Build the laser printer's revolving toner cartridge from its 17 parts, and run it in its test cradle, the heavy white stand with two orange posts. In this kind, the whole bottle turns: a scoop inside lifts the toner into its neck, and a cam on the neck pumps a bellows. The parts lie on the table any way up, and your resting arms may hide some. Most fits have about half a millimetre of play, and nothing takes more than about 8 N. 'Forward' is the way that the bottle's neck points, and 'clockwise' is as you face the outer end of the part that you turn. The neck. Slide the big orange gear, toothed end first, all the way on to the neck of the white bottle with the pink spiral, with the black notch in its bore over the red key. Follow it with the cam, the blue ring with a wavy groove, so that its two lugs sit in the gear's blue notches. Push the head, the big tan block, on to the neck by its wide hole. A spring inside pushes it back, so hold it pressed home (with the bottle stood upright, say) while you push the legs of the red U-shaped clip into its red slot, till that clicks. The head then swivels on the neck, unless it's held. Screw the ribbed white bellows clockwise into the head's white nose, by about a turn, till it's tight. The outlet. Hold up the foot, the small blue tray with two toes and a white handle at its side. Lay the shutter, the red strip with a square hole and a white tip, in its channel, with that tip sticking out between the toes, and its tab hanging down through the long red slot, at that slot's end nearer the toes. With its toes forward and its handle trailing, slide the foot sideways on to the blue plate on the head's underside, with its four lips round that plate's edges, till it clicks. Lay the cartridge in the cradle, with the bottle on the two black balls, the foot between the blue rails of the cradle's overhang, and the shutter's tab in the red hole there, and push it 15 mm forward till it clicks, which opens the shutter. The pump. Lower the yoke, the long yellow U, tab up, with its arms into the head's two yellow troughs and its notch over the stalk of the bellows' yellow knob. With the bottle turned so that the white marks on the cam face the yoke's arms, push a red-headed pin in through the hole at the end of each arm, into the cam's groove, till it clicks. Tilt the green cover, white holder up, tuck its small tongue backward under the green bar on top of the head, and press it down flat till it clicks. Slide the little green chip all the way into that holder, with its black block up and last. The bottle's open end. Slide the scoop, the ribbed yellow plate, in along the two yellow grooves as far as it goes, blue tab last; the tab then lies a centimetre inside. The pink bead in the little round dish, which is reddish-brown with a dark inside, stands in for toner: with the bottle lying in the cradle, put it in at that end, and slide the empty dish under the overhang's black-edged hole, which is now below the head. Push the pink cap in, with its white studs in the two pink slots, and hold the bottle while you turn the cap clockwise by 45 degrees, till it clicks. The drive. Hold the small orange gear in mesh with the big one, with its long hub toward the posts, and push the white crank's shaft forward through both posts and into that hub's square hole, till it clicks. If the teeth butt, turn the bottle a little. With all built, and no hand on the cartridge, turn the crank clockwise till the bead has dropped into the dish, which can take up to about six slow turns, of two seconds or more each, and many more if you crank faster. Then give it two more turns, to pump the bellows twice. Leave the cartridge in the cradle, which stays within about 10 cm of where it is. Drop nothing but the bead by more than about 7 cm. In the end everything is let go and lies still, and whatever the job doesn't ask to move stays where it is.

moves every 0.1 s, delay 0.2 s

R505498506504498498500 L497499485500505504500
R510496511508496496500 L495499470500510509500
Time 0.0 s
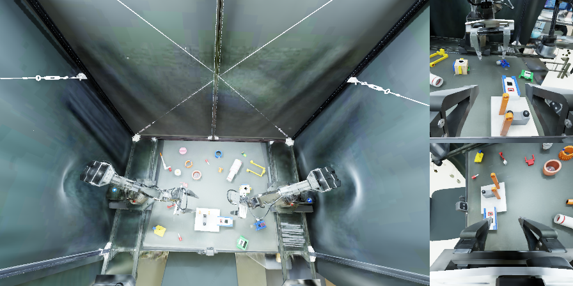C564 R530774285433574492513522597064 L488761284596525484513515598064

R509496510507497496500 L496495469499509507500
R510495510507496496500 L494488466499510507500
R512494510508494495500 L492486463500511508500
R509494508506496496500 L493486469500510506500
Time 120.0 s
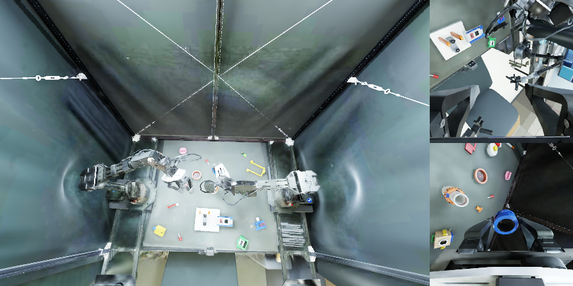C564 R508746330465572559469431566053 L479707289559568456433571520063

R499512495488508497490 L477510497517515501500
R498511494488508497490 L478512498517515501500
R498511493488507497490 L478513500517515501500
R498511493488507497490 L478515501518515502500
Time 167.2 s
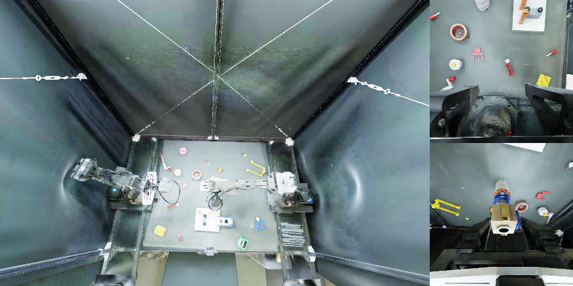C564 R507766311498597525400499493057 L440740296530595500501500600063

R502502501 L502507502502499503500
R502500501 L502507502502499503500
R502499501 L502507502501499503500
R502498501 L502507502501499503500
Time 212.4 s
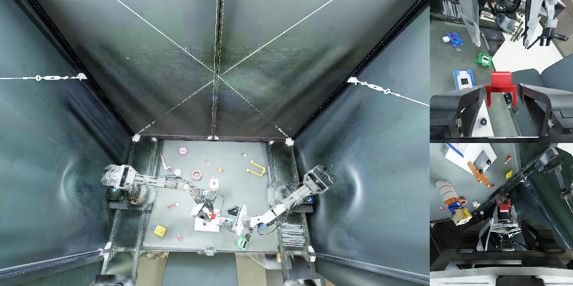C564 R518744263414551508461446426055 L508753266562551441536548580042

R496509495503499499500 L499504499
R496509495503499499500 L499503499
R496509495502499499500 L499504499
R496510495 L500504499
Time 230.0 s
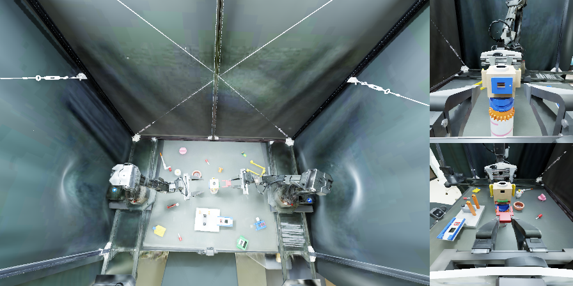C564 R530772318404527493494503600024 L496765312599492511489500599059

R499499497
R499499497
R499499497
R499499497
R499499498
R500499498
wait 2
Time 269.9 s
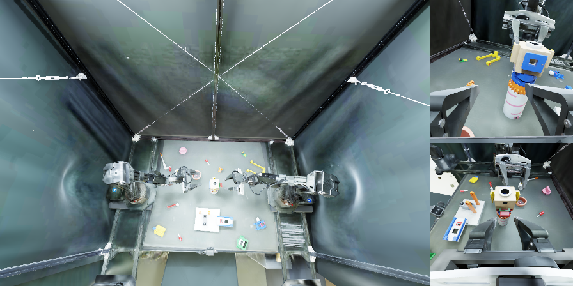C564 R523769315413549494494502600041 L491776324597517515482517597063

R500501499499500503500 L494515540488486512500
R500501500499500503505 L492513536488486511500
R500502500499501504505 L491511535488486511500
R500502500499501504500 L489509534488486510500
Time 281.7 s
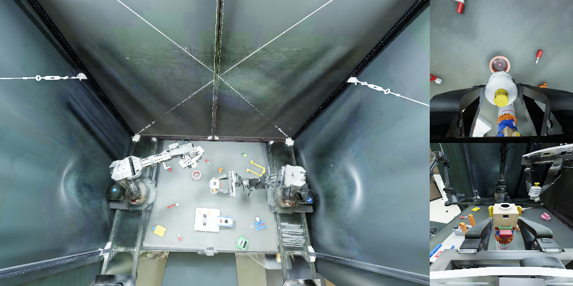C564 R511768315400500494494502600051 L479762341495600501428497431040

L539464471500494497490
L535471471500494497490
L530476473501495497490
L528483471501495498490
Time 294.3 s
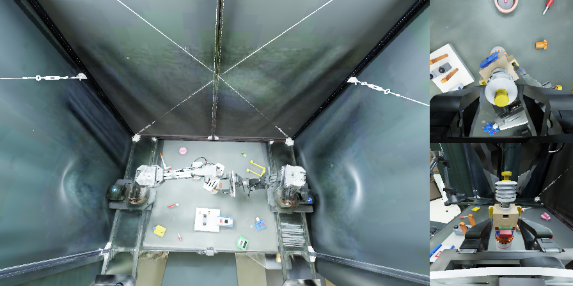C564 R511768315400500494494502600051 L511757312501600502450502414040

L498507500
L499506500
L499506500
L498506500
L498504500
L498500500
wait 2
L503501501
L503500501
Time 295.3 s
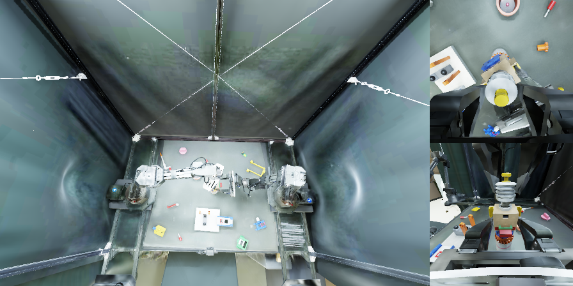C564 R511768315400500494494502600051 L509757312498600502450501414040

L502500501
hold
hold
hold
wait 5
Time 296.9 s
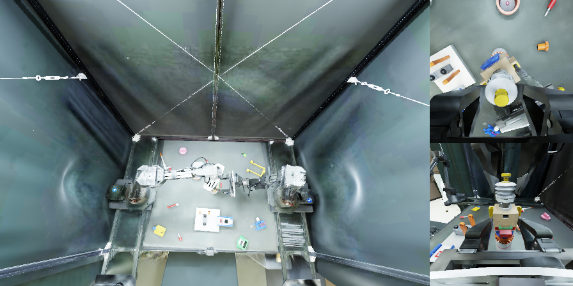C564 R511768315400500494494502600051 L510758312499600501450500414040

hold
hold
hold
L501501500
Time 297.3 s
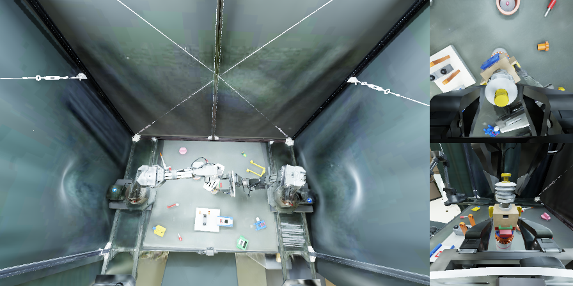C564 R511768315400500494494502600051 L510758312498600501450500414040

L501501501
L502502501
L501503501
L501504501
L501505501
L501506501
L501505501
L501505501
L501505501
L501505501
L501505501
L501505501
L501505501
L501505501500507500490
L500505500500514500490
L499505499500518500490
L498505499500519500490
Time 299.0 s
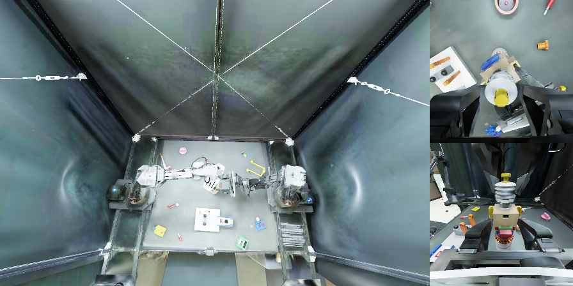C564 R511768315400500494494502600051 L510758312498600501445500416040

L498504500500519500490
L498504500500519501490
L498504500500519501490
L498503500500520501490
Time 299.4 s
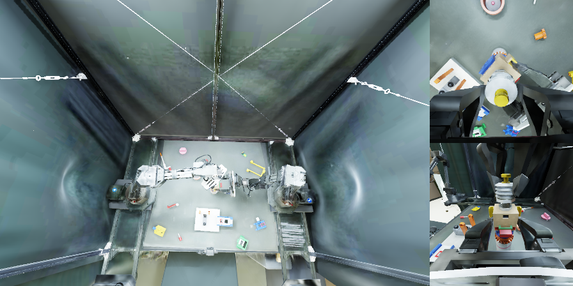C564 R511768315400500494494502600051 L510758312499600502427501432040

L498503500500520501490
L498503500500519501490
L498502500500519500490
L498501500500519500490
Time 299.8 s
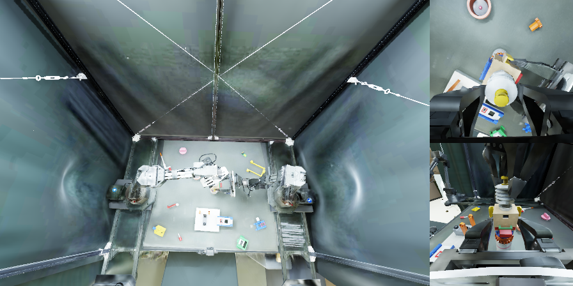C564 R511768315400500494494502600051 L510758313499600503412501452040

L497501500500519501490
L497501500500519501490
L497501500500512501490
L498501500500505501490
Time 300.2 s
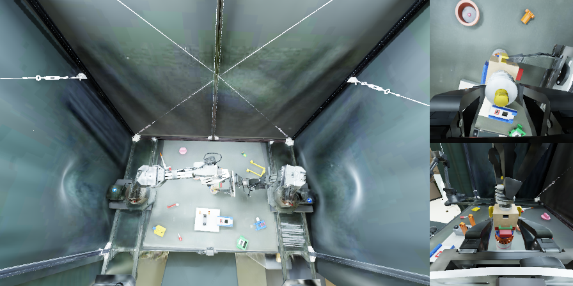C564 R511768315400500494494502600051 L510758313500600503403501475040

L498501500
L498501500
L498501500
L498501500
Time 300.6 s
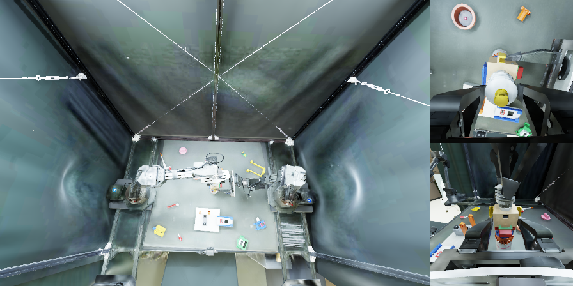C564 R511768315400500494494502600051 L510758313500600504402501482040

L498501500
L498501500
L498501500
L498501500
L498501500
L498501500
L498501500
L498501500
hold
hold
hold
hold
hold
L500501501
L501502502
L501501502
L501501501
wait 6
L501501501500515500490
L501501501500529500490
L501502501501536501490
L501502501501537501490
L502502500501538501490
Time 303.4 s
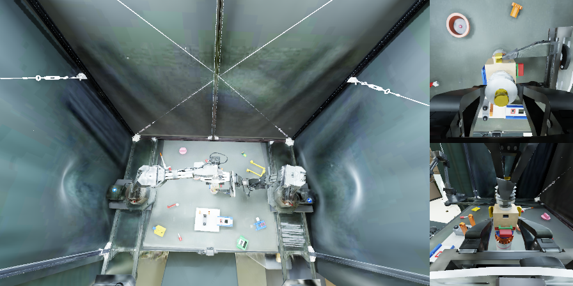C564 R511768315400500494494502600051 L510759313501600504400501507040

L502502501501538500490
L502502501501538500490
L502502501501538501490
L502501501501538501490
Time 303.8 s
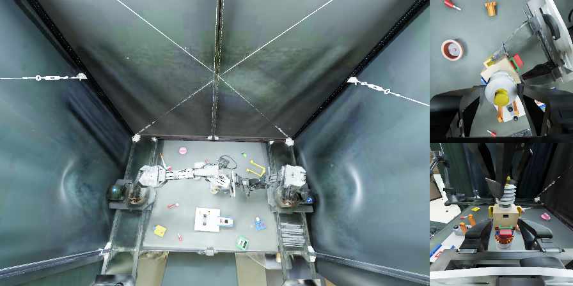C564 R511768315400500494494502600051 L510759313502600504416500554040

L503501501501538500490
L503502502501537500490
L503501501500537500490
L503501501500538500490
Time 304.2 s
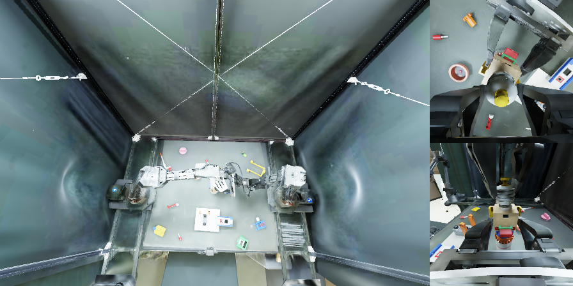C564 R511768315400500494494502600051 L511759313503600504452498588040

L504500501501538499490
L504500501501538499490
L503500500501537499490
L504502500500537499490
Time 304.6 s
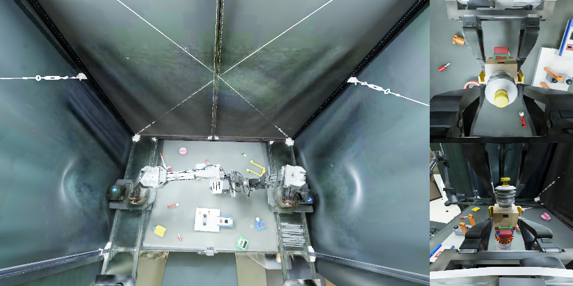C564 R511768315400500494494502600051 L511759313503600503501497600040

L503501500500538499490
L503502500500524499490
L503500500500509499490
L503500500
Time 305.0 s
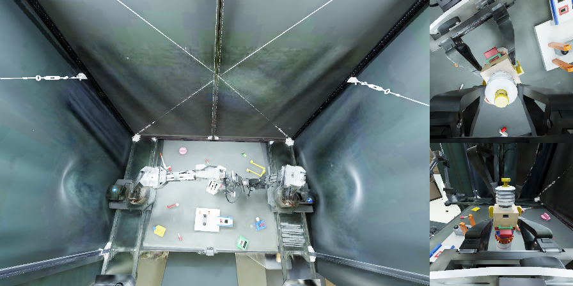C564 R511768315400500494494502600051 L511759313503600502546497589040

L503499500
L500500500500500500490
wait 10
L501500500500515500490
L501501500500530500490
L501503500500538500490
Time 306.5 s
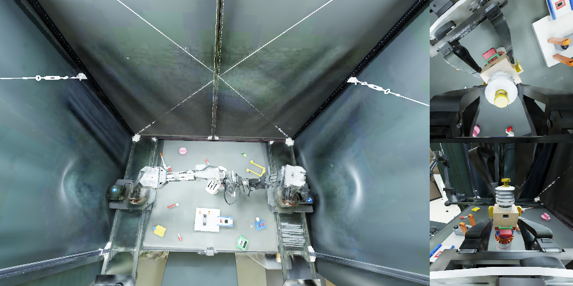C564 R511768315400500494494502600051 L511759312503600502553497585040

L501503499500540500490
L501502499499540500490
L500501499499540500490
L500500499499539500490
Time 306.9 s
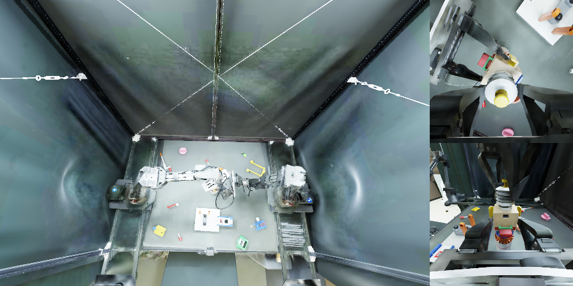C564 R511768315400500494494502600051 L511759312503600501586497551040

L500500499499539500490
L500500499499540500490
L500500499499540500490
L500498498499540500490
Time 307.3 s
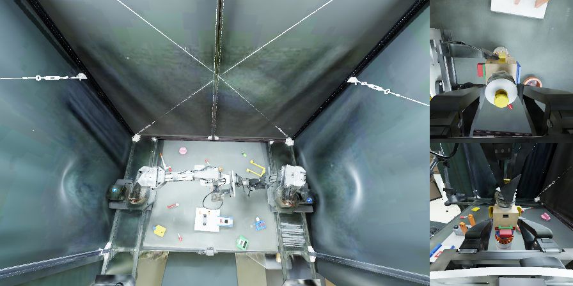C564 R511768315400500494494502600051 L511760312502600499600498502040

L499498498499539500490
L498498498499539500490
L499498499499540500490
L498498498499540500490
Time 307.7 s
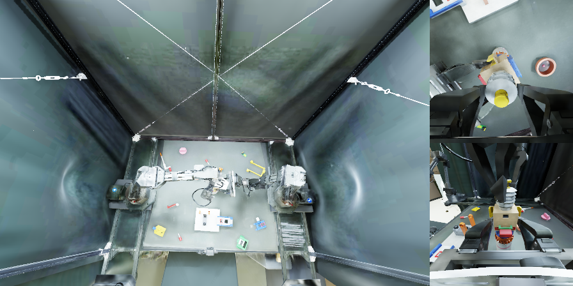C564 R511768315400500494494502600051 L511760312500600499587499451040

L498498499499540500490
L498498499499540500490
L498498499499539500490
L497498499499524500490
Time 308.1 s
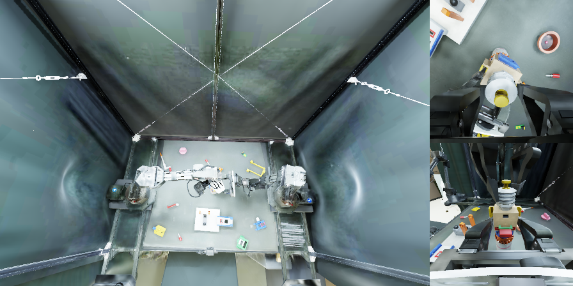C564 R511768315400500494494502600051 L510760312499600499551500414040

L497498499499510500490
L497498499
L498498499
L500500500500500500490
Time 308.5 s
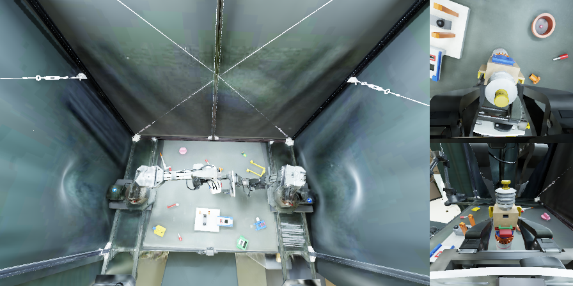C564 R511768315400500494494502600051 L510760312498600500526500403040

hold
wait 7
L500500500500500500516
L500500500500500500516
L500500500500500500512
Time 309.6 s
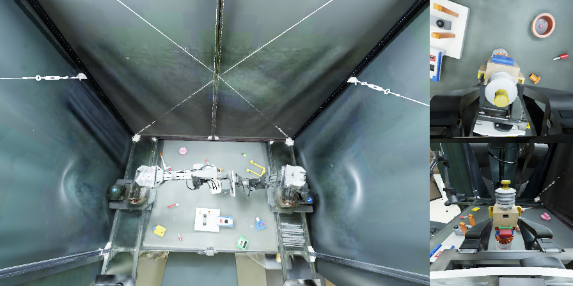C564 R511768315400500494494502600051 L510760312498600500525500403042

hold
hold
hold
hold
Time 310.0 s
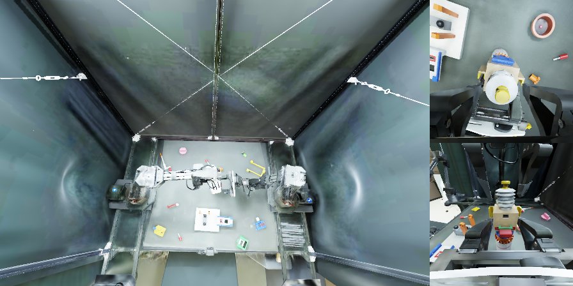C564 R511768315400500494494502600051 L510760312498600500525500403056

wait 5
L500500500500479500500
L500500500500457499500
L500500500500445499500
L500500499500443499500
L500499498500443499500
L501500497500443500500
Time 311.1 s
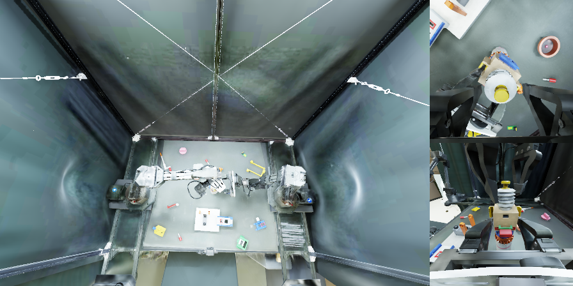C564 R511768315400500494494502600051 L510760312500600499572499430056

L502499497500443499500
L503498498501443498500
L503497498501443498500
L504497497500444498500
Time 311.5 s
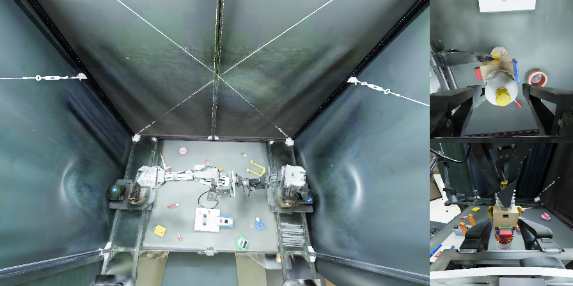C564 R511768315400500494494502600051 L510761312501600500600499499056

L504496498500443498500
L504496498500443498500
L503496499500465498500
L503496499500486498500
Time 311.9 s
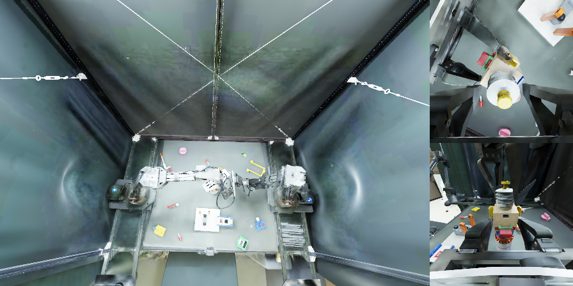C564 R511768315400500494494502600051 L511761313501600502574498567056

L504496500500497498500
L504496500
L503496500
L503495500
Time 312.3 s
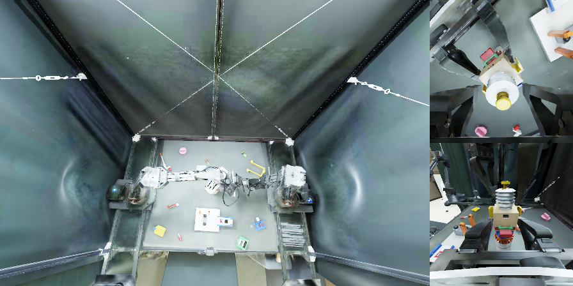C564 R511768315400500494494502600051 L511761313501600502559498581056

L503495500
L503495500
L503495500
L503495500
L503496500
L502498500
hold
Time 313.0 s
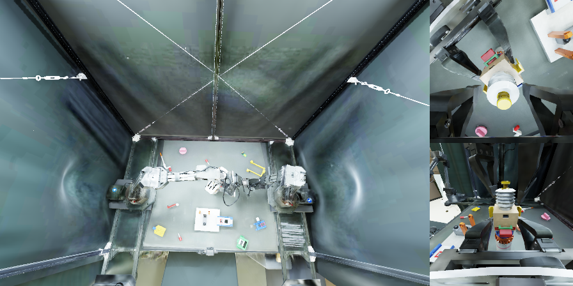C564 R511768315400500494494502600051 L511761313502600502558497581056

hold
L501500500500500500473
L501500500500500500473
L500500500500500500485
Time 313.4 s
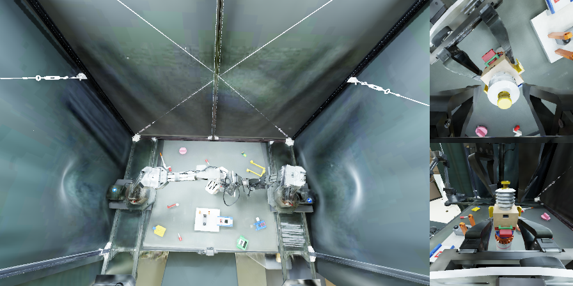C564 R511768315400500494494502600051 L512760313502600502558497581050

L500500499500500500489
L500500500500500500489
L500500500500500500489
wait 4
L500500500500508500490
L500502500499517500490
L500503500499522500490
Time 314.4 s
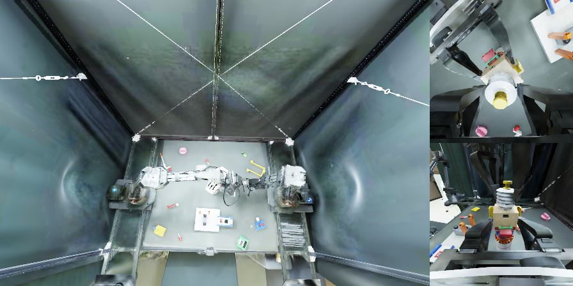C564 R511768315400500494494502600051 L512760313502600502559497581041

L500505500500523500490
L500504499500524500490
L500504500500524500490
L500503500500524500490
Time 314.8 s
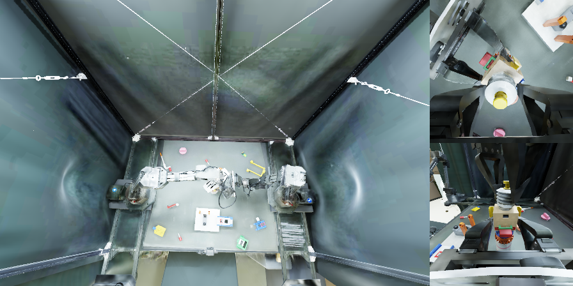C564 R511768315400500494494502600051 L512760312503600501578497563041

L499503500500524501490
L499503499500524501490
L499503500500524500490
L499502500500524500490
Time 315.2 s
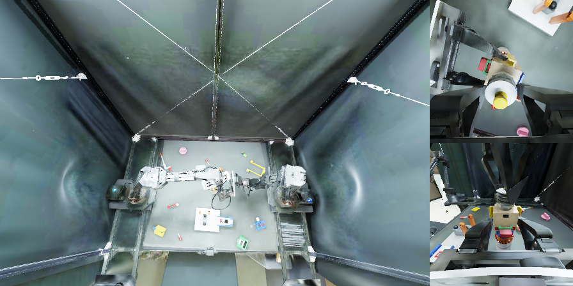C564 R511768315400500494494502600051 L512760312502600501593498537041

L499502500500524500490
L499502500500524501490
L499502500500524501490
L498502500500524501490
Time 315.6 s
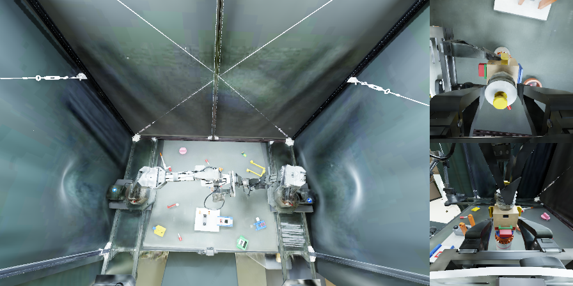C564 R511768315400500494494502600051 L512760312502600500600498508041

L498503500500524501490
L498502500499523500490
L498502500500523501490
L498502499500524501490
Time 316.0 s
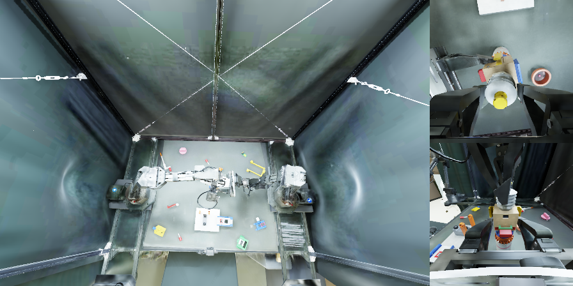C564 R511768315400500494494502600051 L511760312501600500598499478041

L498502500499524501490
L498502500499524501490
L498502500499524501490
L498502499499523500490
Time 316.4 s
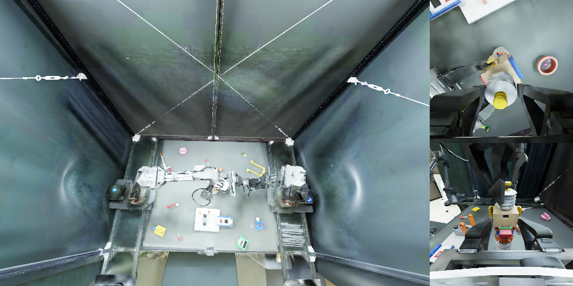C564 R511768315400500494494502600051 L511760311500600500587500450041

L498502500500523500490
L498502500500523501490
L498502500499523501490
L497503500499524501490
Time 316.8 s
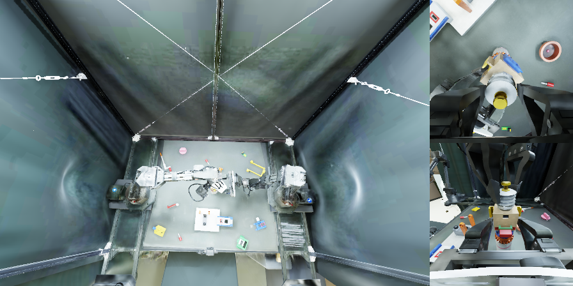C564 R511768315400500494494502600051 L511760311500600500569500427041

L498502500499524501490
L500500500500500500490
L500500500500500500490
hold
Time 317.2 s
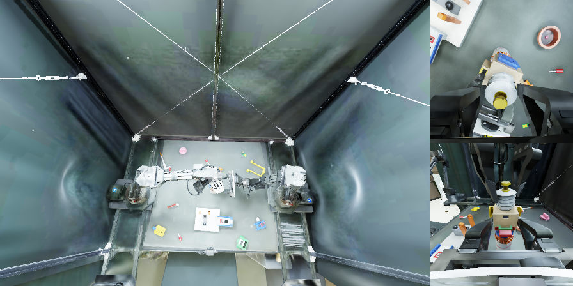C564 R511768315400500495495502600051 L511761312499600499549499413041

L500500501500503500490
hold
hold
L500500500500506500490
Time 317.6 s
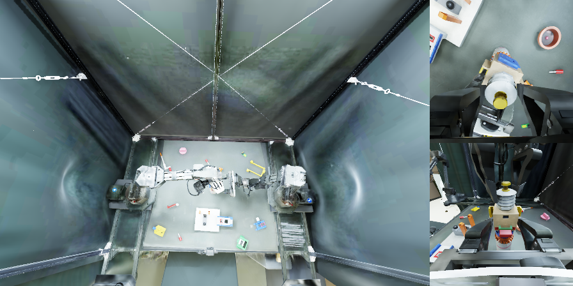C564 R511768315400500494494502600051 L511761312499600499550499413041

L500500499500510500490
L500500500500511500490
L500500500500500500490
L500500500500500500490
hold
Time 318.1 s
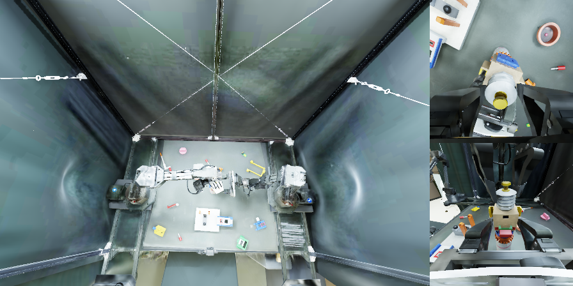C564 R511768315400500494494502600051 L511761312499600499544499410041

hold
hold
R500500500500500500514
R500500500500500500513
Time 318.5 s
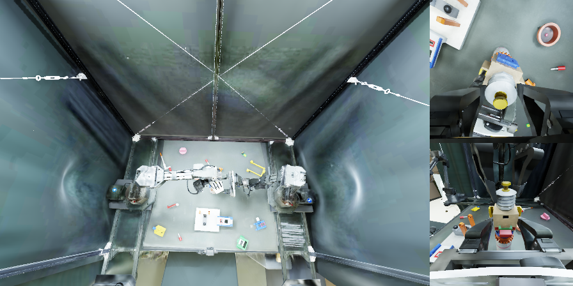C564 R511768315400500494494502600051 L511761312499600499544499410040

R500500500500500500510
hold
hold
hold
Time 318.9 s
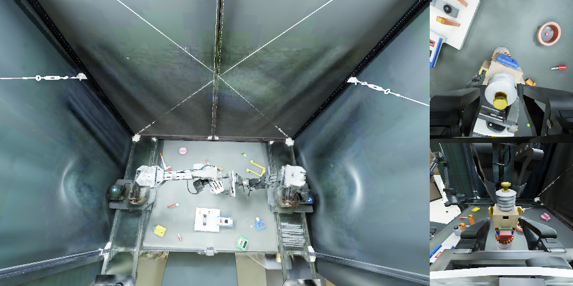C564 R511768315400500494494503600062 L511761312500600499544499410040

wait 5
R511500501 L499500500
R522500501 L498500500500500499490
R530500503 L497500500
R532500505 L495500500500500498490
R532492501500497500494 L494500501
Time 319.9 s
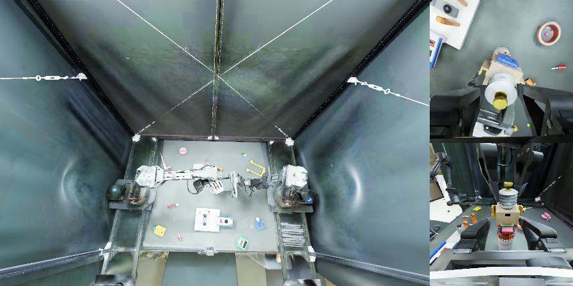C564 R515768314400500493493503600062 L511761312500600499544499410040

R532483495500494501494 L494500501500500498490
R525484487502489500491 L494500500
R518489480504486499494 L494500500499500498490
R513497476505484498493 L495500500499492499490
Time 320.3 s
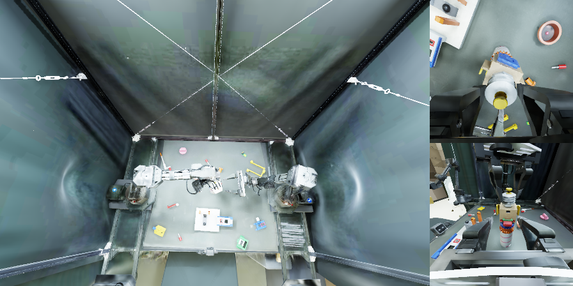C564 R525763313401498487487501599057 L510761312503600499544498410040

R510502475505484498495 L496499500500484500490
R510505477504484498493 L496500500500479500490
R508505478504484498495 L497500500500479500490
R507506480505484499494 L497499499500478500490
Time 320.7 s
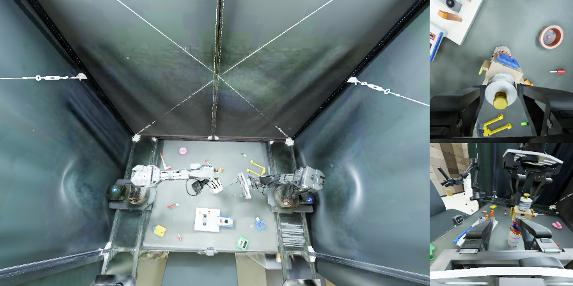C564 R529761303405500468468495594048 L510761312504600499554497416040

R507507480505483499500 L497500499500478500490
R508509482504484498495 L497500499500478500490
R509510483504484498500 L498500499500478500490
R510511483504484497495 L498500498500478501490
